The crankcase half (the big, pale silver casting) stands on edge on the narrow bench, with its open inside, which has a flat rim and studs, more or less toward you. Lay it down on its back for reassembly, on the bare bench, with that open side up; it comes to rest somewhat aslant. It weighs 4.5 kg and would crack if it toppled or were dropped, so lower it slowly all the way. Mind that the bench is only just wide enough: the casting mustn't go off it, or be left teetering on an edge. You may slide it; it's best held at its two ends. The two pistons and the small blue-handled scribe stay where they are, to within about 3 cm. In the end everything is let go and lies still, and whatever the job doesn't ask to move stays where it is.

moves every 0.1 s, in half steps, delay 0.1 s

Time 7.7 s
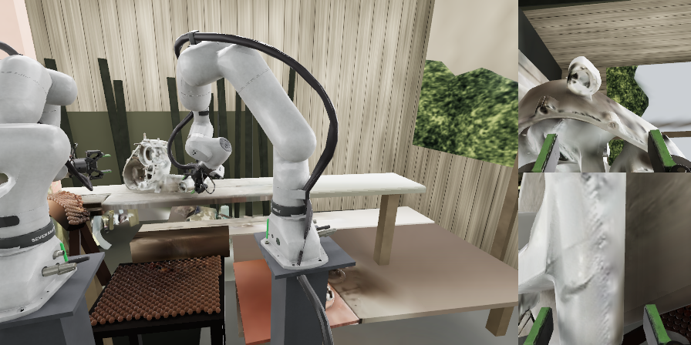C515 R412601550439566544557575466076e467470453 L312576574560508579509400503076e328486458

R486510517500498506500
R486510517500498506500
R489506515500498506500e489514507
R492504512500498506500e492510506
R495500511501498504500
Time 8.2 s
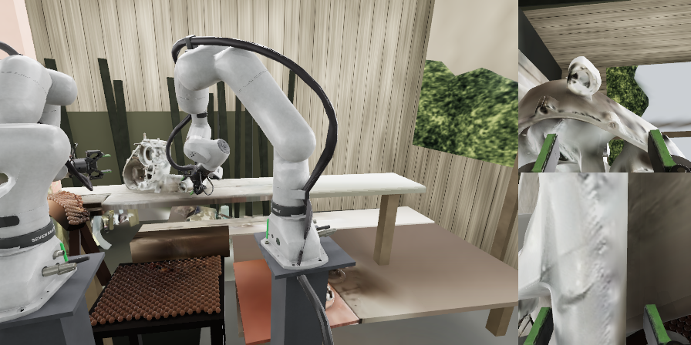C515 R411602551439566544556575465076e465473453 L312576574560508579509400503076e328486458

R497498510501496504500
R498496508501496504460
R498496508501496504460
R500496508501498504460
R505500506501498503460
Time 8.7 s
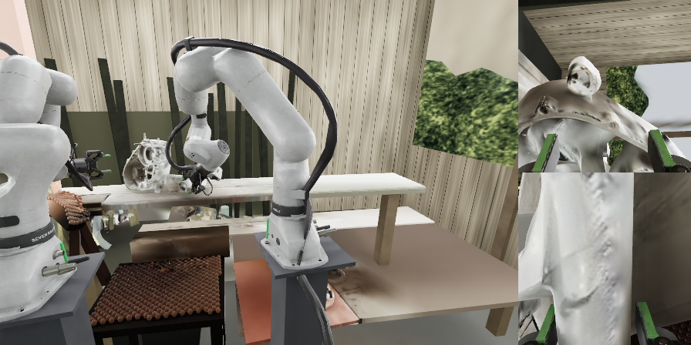C515 R409602552438565544555576466057e464473453 L312576574560508579509400503076e328486458

R508504500500498500460
R508504500500498500460
R508504500500498500460
R508504500
R508504500
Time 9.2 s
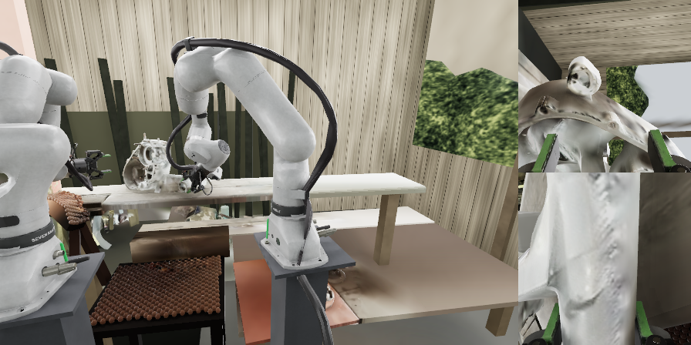C515 R409602552437564544555577466057e464473453 L312576574560508579509400503076e328486458

R508504500
R508504500
R508504500
R508504500
R508504500
R508504500
R508504500
R508504500
R508504500
R508504500
R508504500
R508504500
R508504500
R508504500
R508504500
R506498502499500497490
R504490501497500495490
R501482503498500493490
R499476502497500491490
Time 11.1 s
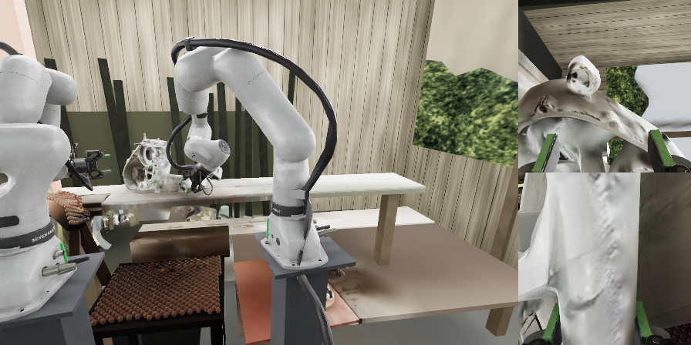C515 R409602552437565543555576466057e464473454 L312576574560508579509400503076e328486458

R495470503499502489490
R493464502500502487490
R493464502501502490490
R493464502500502492490
R493464502502502494490
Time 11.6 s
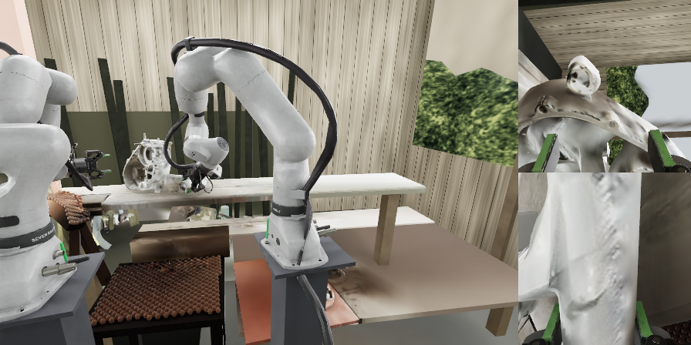C515 R409602552439568541559573465057e464473454 L312576574560508579509400503076e328486458

R493464502
R493464502
R491464501
R491464501
R491464501
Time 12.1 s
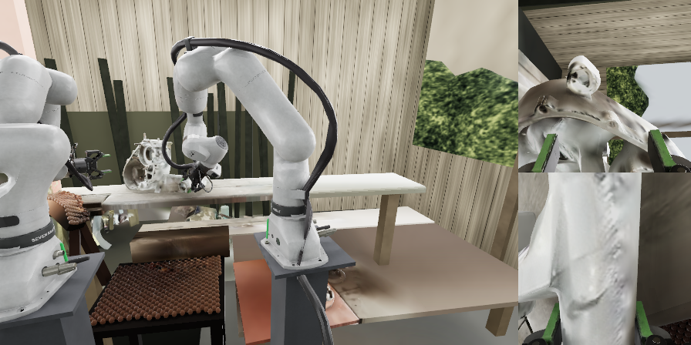C515 R410602552442570541560571465057e465473453 L312576574560508579509400503076e328486458

R491464503
R492468504
R492472504503500505490
R494474505502500507490
R494478505502500507490
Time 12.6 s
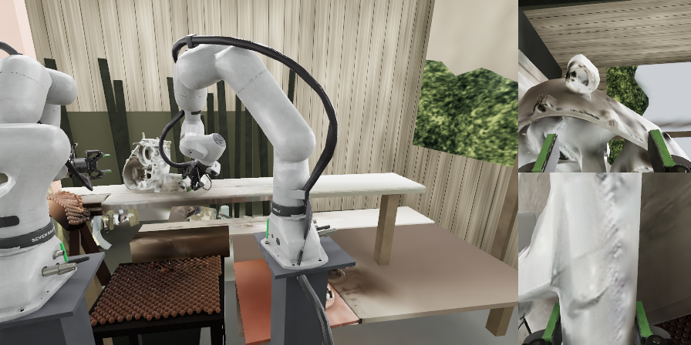C515 R409600552443571542561571465057e466472453 L312576574560508579509400503076e328486458

R494480505502500507490
R494484505503500505490
R494488505
R494494505
R495498503
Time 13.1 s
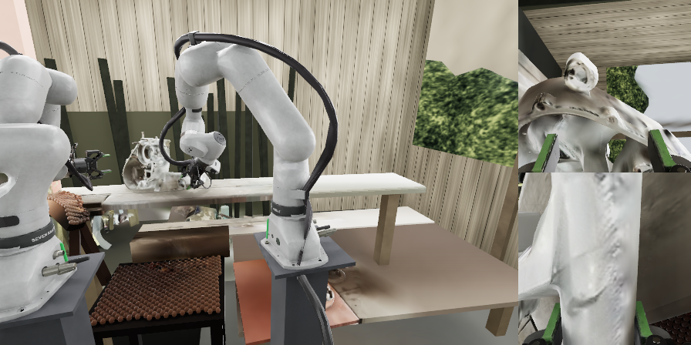C515 R409597552442570542560572465057e467470453 L312576574560508579509400503076e328486458

R495500503
R495502503
R495502503
R495502503
R495500503
